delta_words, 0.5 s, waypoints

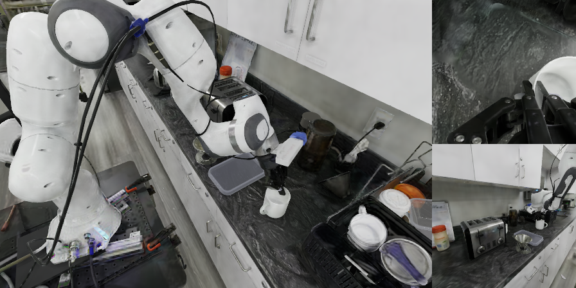R 217 625 465, 41 86 -30, -60 1 -80, 9. Camera 719, -1 66 75, 100 1 0

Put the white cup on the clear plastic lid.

R left 98 up 22 away 162 ccw 6 tipleft 1 close 8
